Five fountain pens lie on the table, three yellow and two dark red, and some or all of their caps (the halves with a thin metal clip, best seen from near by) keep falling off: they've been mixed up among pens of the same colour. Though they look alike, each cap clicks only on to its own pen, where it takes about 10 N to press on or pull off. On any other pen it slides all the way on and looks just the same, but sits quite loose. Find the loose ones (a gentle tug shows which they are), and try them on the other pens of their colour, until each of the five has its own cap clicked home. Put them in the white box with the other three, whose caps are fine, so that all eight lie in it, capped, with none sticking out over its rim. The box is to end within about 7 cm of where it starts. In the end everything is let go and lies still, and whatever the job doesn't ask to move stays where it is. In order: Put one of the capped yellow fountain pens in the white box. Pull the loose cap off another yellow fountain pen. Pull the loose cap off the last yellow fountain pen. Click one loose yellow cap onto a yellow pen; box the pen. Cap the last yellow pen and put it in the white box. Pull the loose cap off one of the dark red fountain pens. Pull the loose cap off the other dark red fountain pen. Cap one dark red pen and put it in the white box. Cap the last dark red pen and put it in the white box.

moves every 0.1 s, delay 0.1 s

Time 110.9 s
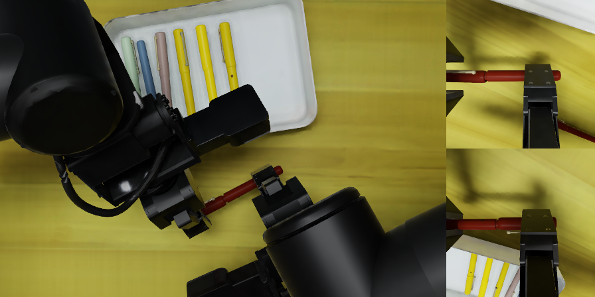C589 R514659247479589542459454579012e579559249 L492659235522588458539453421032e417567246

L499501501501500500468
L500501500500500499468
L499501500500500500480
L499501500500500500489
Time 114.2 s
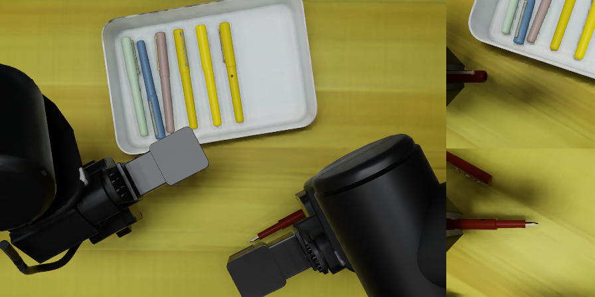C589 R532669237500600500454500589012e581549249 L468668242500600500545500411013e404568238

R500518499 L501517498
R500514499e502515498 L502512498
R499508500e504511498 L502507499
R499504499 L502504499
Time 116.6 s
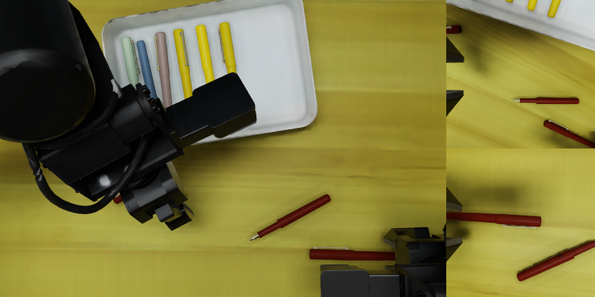C589 R558667220501600500499500600031e614557228 L488653238519590462540457419032e414566245

R505503497500503501500 L504498501e504492504
R505503497 L502498502499500500500
R506503494499503500500 L503498501
R504503495 L504498500498500499500
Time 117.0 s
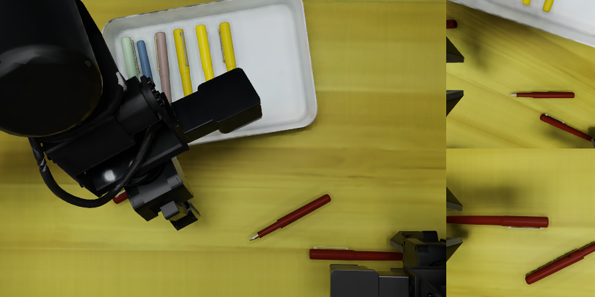C589 R560668219500600500502500600031e616557225 L489653239520589460540455420032e415565246

R503502497 L503498500
R501501499
hold
hold
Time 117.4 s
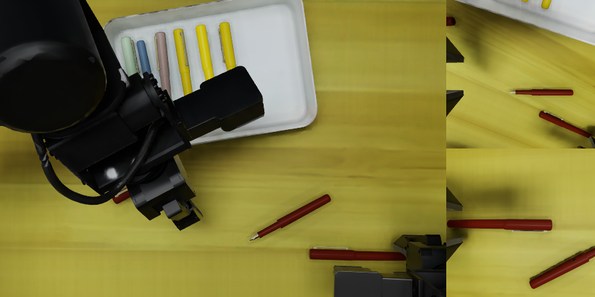C589 R560669218500600500503500600031e616558224 L490652238521588458540453421032e416565246

hold
R500507500
R500511499500501500500
R500512499
R500510499
R500508500
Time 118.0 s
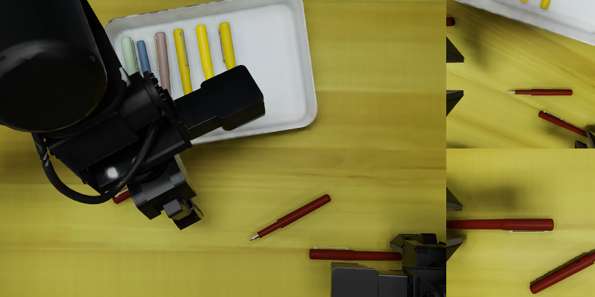C589 R560673218500600500504500600031e615560225 L490652238521588458540453421032e416565246

R500508499
R500508499
R500508500
R500505500
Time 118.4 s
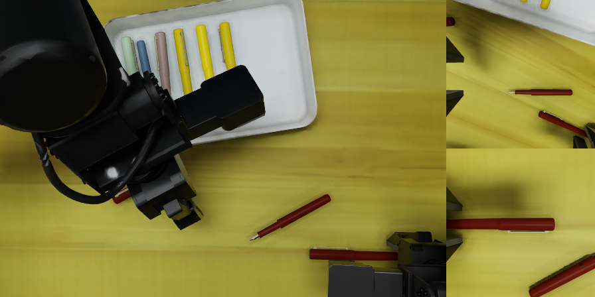C589 R560676218500600500504500600031e615562225 L490652238521588458540453421032e416565246

R500502499
R500501499500500500469
R500501500500500500469
R500501500500500500480
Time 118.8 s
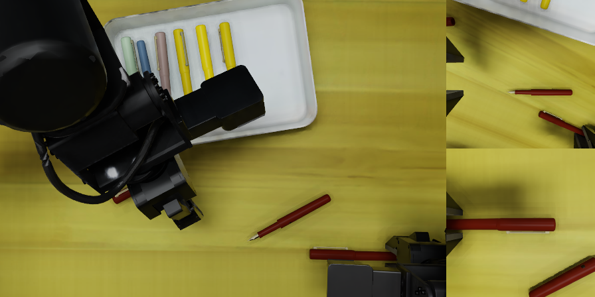C589 R560676218500600500504500600012e614562226 L490652238521588458540453421032e416565246

R500501500500500500489
R500500500500500500489
R501500500500500500489
R500486500
R500471500
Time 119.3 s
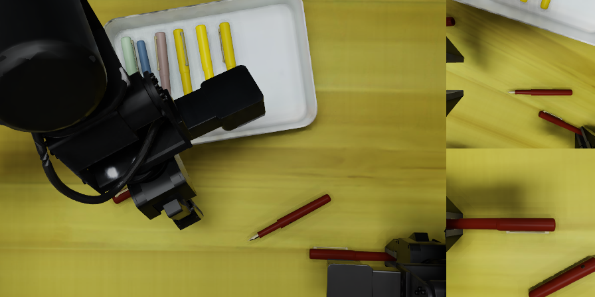C589 R561675217500600499504501600012e614561226 L490652238521588458540453421032e416565246

R488469509504497500490
R478473517508493501490
R475479516507492501490
R474487516508491501490
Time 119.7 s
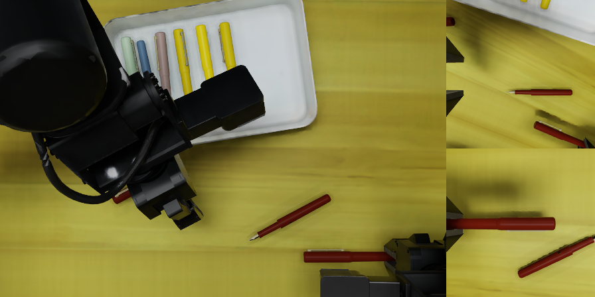C589 R555664221501600506498494600012e612559229 L490652238521588458540453421032e416565246

R469492519509490501490e477509518 Le501493502
R472495514507491501490 Le501493502
R471497516508491502490
R470498517509490502490
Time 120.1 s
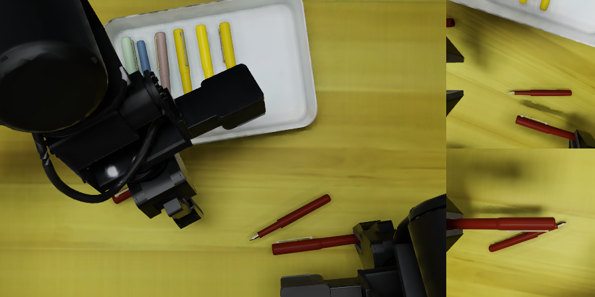C589 R543662229498598518484482597012e603561236 L490652239521589458540454421032e416563246

R472498515507492502490
R472497516507492502490
R470497519509490502490e472497515
R472497517508491502490e474495514
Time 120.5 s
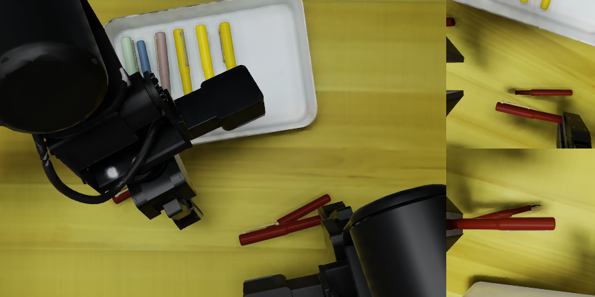C589 R531661236492595529473470592012e594562242 L490652239521588458540453421032e416563246

R476498516507492503490
R477498515507492503490
R481498512506494502490
R484498510505495501490
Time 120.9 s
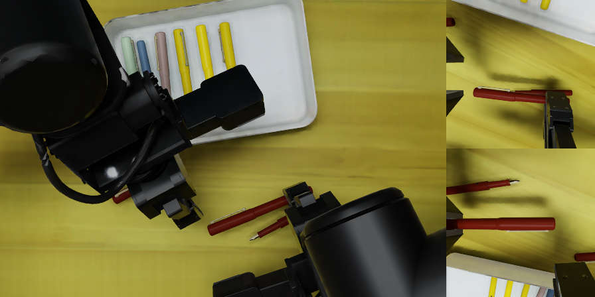C589 R522660242485592536465461585012e586561246 L490652239521588458540453421032e417563247

R490499507503497501490e489494505
R492499505502497501490e491492505 Le501495502
R493499507503497501490 Le501495502
R493499506502497501490
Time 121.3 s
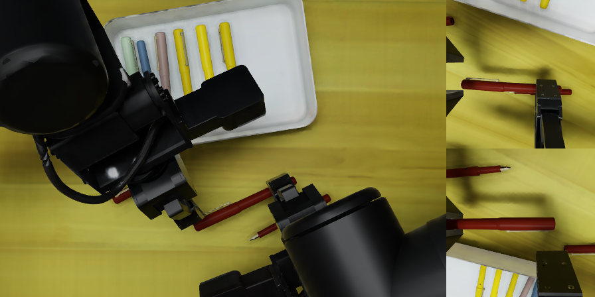C589 R518660245482590539462457581012e582560247 L490652239521588458540453421032e417562247

R494499504502498500490
R495498504
R494499504501498501490
R494499504502498501490
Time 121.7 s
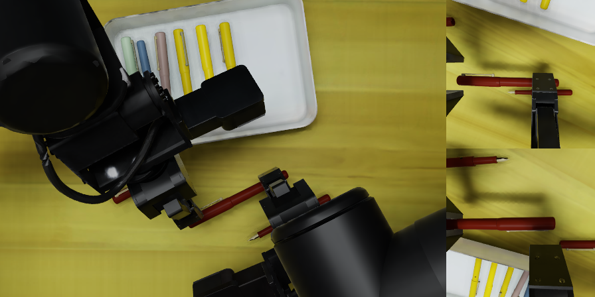C589 R516660246480589541460455580012e580560248 L490652239521588458540453421032e417562247

R496499504
R498500501
hold
hold
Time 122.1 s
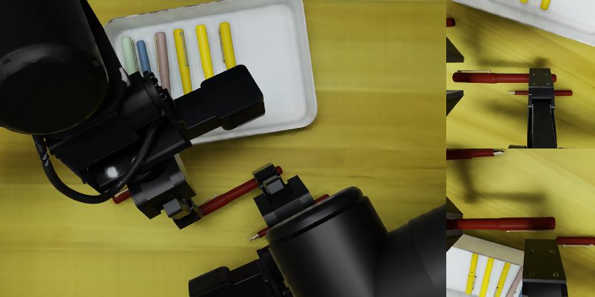C589 R515660247480589542459454579012e579559248 L490652239521588458540453421032e417562247

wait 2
L503506497
L505511495501500499500
L504513493
L502511494
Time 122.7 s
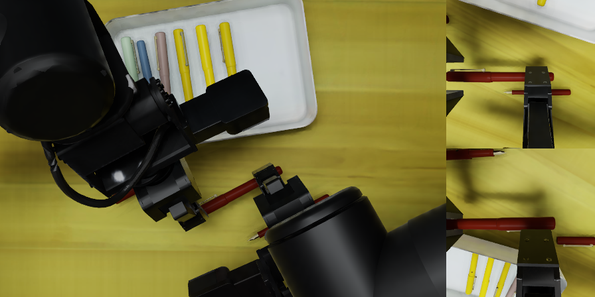C589 R515659247480589542459454579012e579560248 L492655237522588459539453421032e417564247

L502509496500500499500
L501507497
L500506497
L500506497
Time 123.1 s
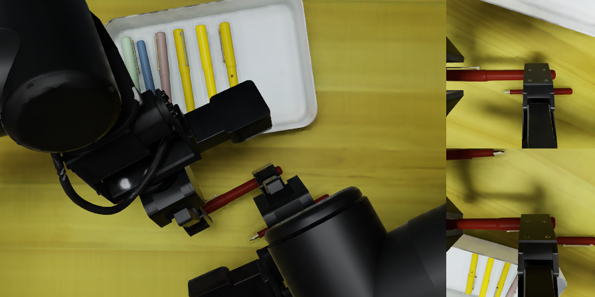C589 R515659247480589542459454579012e579560248 L492658236523588459538453420032e418566246

L501506497
L500505499
L499503500
L499502500500500500468
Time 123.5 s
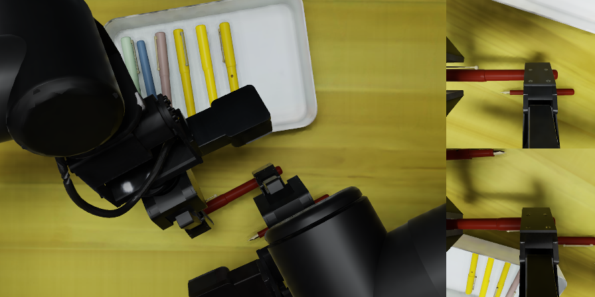C589 R515659247480589542459454579012e579560248 L493659235523588459539453421032e418567246

L500501500500500500468
L500501500500500500480
L500500499500500500484
L500500499500500500484
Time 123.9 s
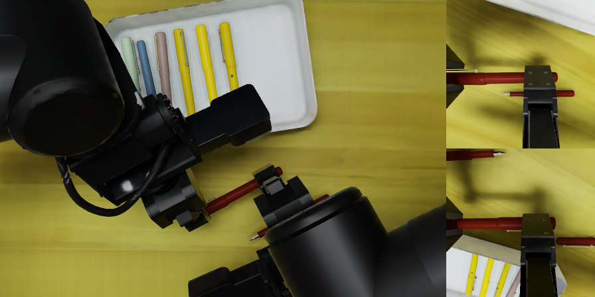C589 R515659247480589542459454579012e579560248 L492659235523588459539453420017e418567246

L500500499500500500484
R500499501
R501499501 L499500499
R501500502
R501500503 L498500499
R502500502
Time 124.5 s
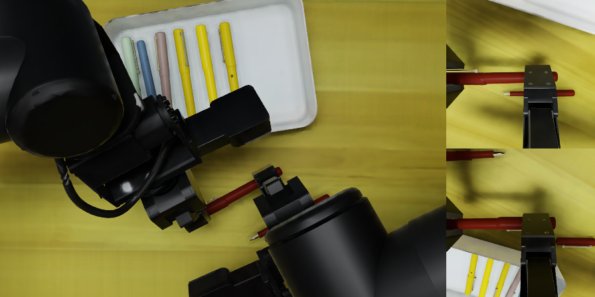C589 R514659247479589541459454579012e579559248 L492659235523588459539453420017e418567246

R502500502
R502500502
R502500502
R502500502
R501500502
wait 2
R501499500 L499500500499500501490
R502499500
hold
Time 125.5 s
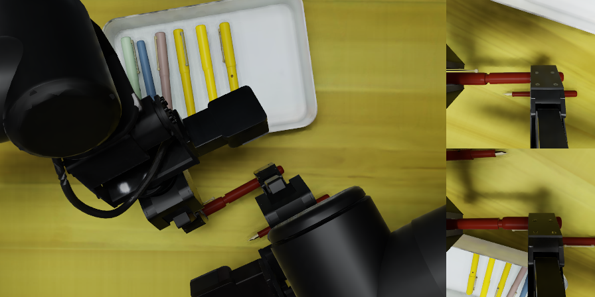C589 R515659247480589542459454579012e580559248 L492659235522588459539453421017e417567246

hold
R499499498
R499499498
R498500499
R498500499
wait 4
R500500500 L491501496
R501500500 L483501491
R503500502 L475501486
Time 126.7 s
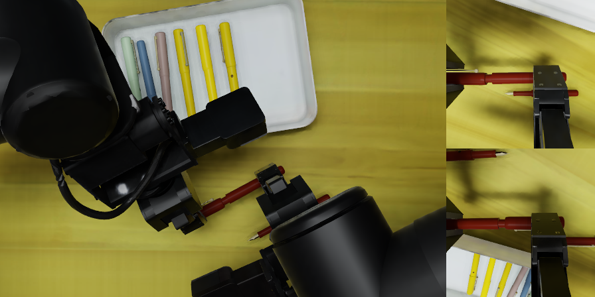C589 R515659247479589542459454579012e580559248 L489659234522588459539453421017e414566244

R505500502 L472501485
R507500502 L475503487506499504490
R508501500 L480504492511499507490
R510502499 L488503494513500507490
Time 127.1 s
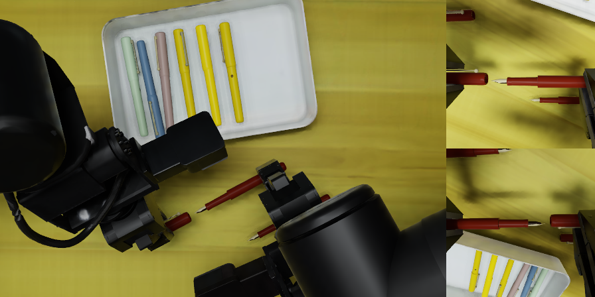C589 R516659248479588542459453578012e582558248 L479661229518593466542462417017e407566240

R512502499 L491504498515500509490e496506495
R519502499 L494504498516500509490e500508497
R525502499 L497505498516500508490
R519502499 L497511497513500508490
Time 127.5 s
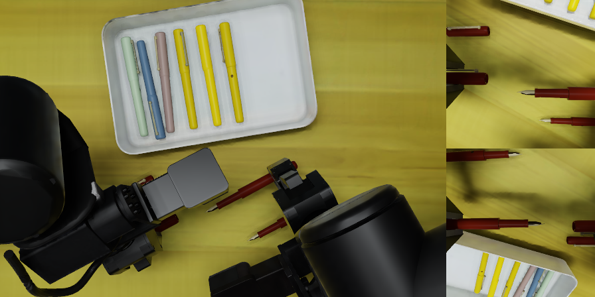C589 R522659249479588543459452578012e585556247 L476662230505599491546490412017e406568239

R509502498 L497517496510501507490
R502501498 L498522496505501503490
R503502497 L499525497
R503502497 L499520499
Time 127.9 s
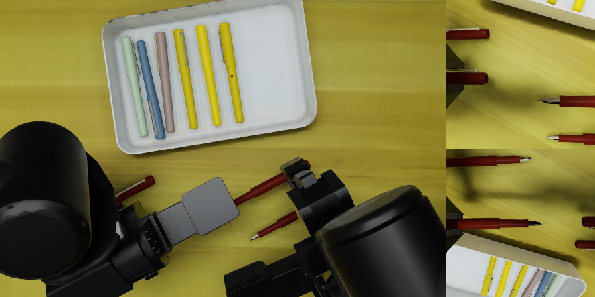C589 R523659249479588542459453578012e587554247 L475671229500600500545500411017e408573239

R503502498 L500514499
R502501498 L500507500
R501501499 L500504500
L500502500500500500516
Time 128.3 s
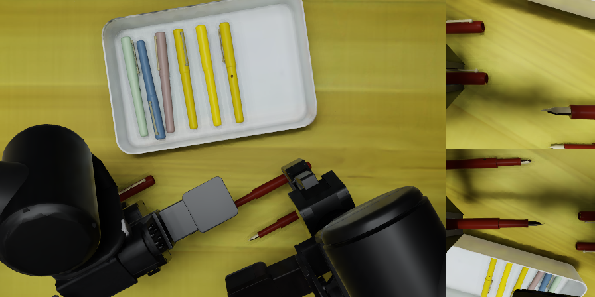C589 R524659248479588542459453578012e587554247 L475674229500600500545500411017e409575239

L500501500500500500516
L500500501500500500513
L500499501500500500505
L499487501e495499497
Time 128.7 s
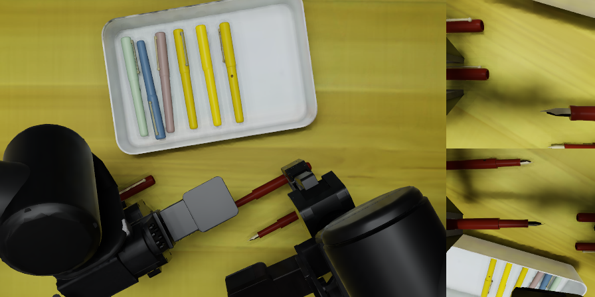C589 R524659248479588542459453578012e587555247 L475674229500600499545499411031e409575239

L499476502e492493498
L495482513
L490492521
L488496522
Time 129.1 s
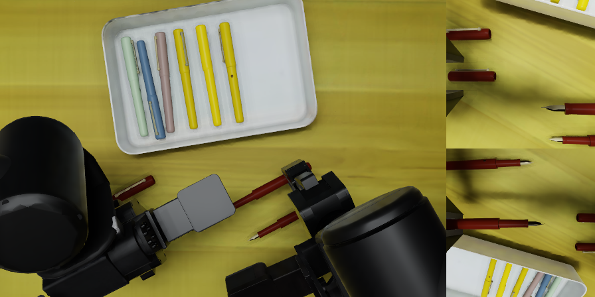C589 R524659248479588542459453579012e587555247 L473668232500600498544499410032e407572238

L490497518
L494498512
L495499510
L495500510
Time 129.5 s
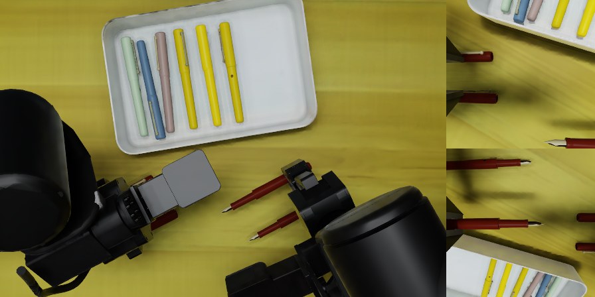C589 R524659248479588542459453579012e587555247 L470668236500600499544499410032e405570238

L495501510
L496500509
L496500508
L496500509
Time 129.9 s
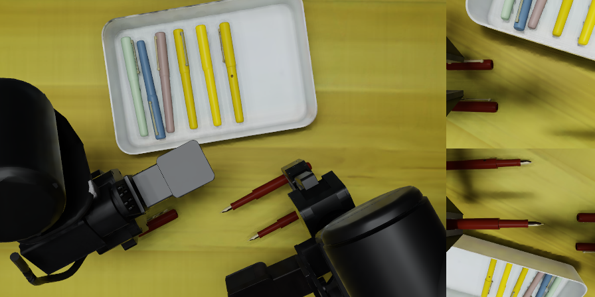C589 R524659248479588542459453579012e587555247 L469669239500600499544499410032e405570238

L496500508
L497500507
L498500505
L499499503
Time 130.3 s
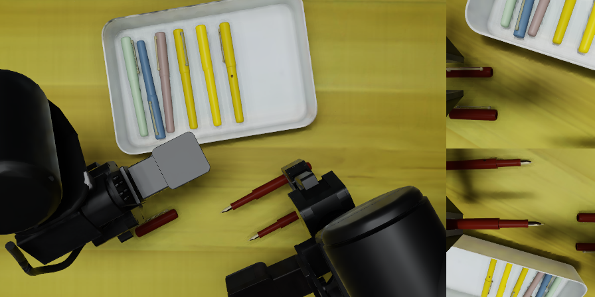C589 R524659248479588542459453579012e587555247 L468669240500600499545499410032e404569238

L499499502
L499499502
L499499502
L500499502
hold
L497505500
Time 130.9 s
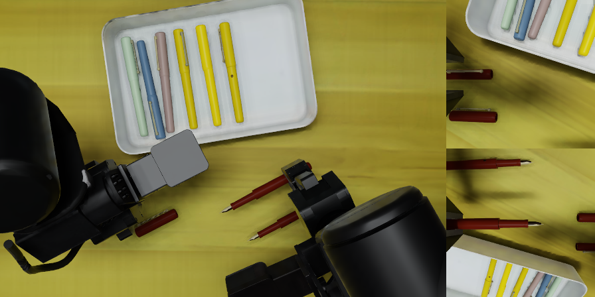C589 R524659248479588542459453579012e587555247 L468669241500600499545499411032e404569237

L495510499501499500500
L494512497
L496508497
L498507498
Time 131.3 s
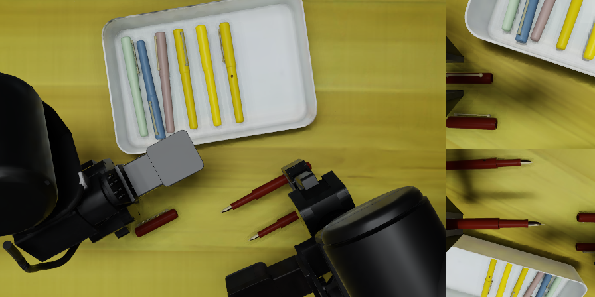C589 R524659248480588542459453579012e587555247 L466672241500600501545501411032e403570237

L499508498
L500508497
L501508497
L501508498
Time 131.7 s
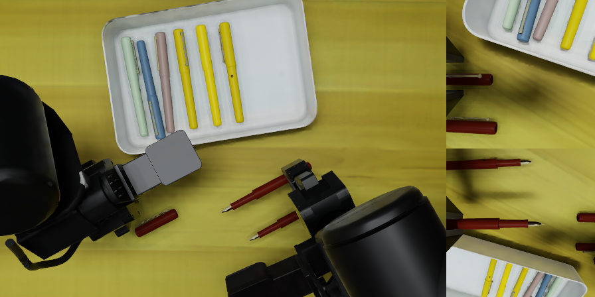C589 R524659248480588542459453579012e587555247 L466674242500600501546501411032e404571236

L500507497
L500504498
L500503498
L500502498499500500468
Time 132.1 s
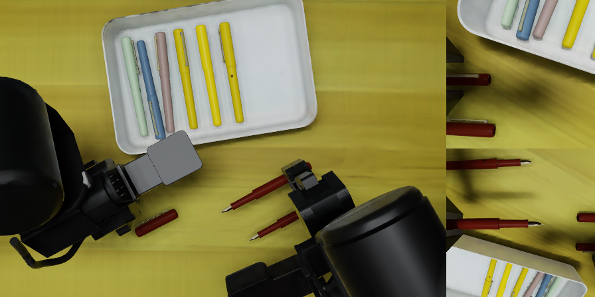C589 R524659248480588542459453579012e587555247 L466676242500600501546501411032e404572236

L501502498499500500468
L501501498499500500480
L500501498500500500488
L500501498500500500488
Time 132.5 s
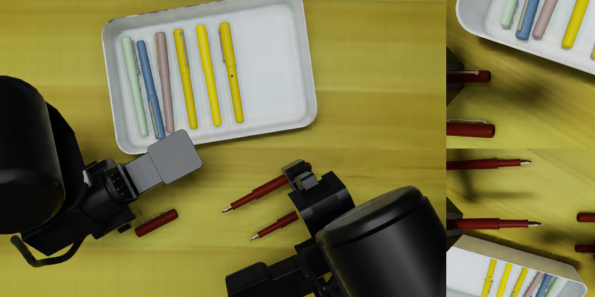C589 R524659248480588542459453579012e587555247 L466676242500600500546500411013e404572236

L500501498499500500488
L500501498
hold
hold
